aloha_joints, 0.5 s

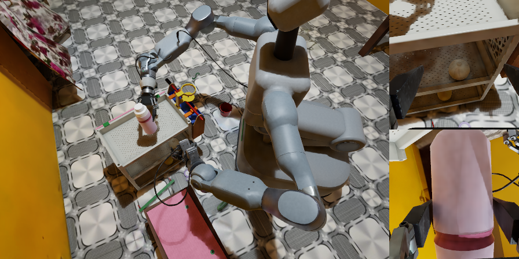R joints 22 74 -74 61 -93 0 54, 521 217 520, -20 95 -22, -97 -16 17, 63. L joints -15 13 80 -119 -57 -1 28, 365 250 398, 50 -67 -56, -80 -60 0, 87. Camera 208 707 1366, 9 -49 -87, -98 -18 0
[-0.253, 0.230, 1.399, -2.071, -0.995, -0.020, 0.497, 0.86, 0.388, 1.297, -1.284, 1.061, -1.629, -0.007, 0.946, 0.62]

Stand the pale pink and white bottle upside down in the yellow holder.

[-0.253, 0.230, 1.399, -2.071, -0.995, -0.020, 0.497, 0.87, 0.250, 1.026, -1.102, 1.348, -1.151, 0.284, 0.861, 0.22]
